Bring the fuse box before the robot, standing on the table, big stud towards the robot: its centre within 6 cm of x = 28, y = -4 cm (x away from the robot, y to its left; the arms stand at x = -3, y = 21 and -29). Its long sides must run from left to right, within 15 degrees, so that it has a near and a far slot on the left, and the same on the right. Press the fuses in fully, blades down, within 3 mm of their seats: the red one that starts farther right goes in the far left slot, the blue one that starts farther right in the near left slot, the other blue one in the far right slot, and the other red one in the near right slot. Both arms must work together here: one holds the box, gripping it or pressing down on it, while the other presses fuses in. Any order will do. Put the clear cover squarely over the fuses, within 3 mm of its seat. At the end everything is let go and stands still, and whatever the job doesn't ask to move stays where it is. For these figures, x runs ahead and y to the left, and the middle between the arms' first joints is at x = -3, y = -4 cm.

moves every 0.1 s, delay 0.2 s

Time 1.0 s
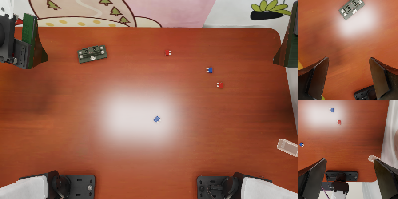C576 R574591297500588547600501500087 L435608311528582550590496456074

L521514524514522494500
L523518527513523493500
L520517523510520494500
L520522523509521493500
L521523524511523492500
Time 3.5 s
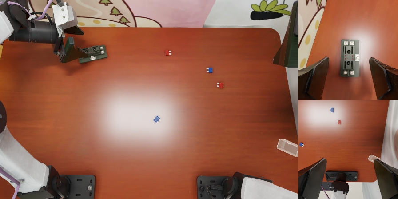C576 R574591297500588547600501500087 L451646334581554522525502403074

L505507495498501494500
L505504496498501494500
L505503495498501494500
L505503495498501495500
L505503495498501495500
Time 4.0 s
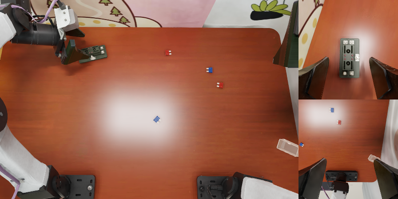C576 R574591297500588547600501500087 L451648334581554522525502403074

L504503495498501495500
L503501496498501497500
L502500497
L501499498
L501499497
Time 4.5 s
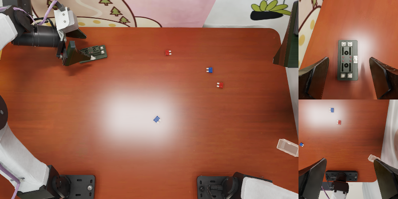C576 R574591297500588547600501500087 L452649333583551521524501403074

L501499498
hold
hold
hold
hold
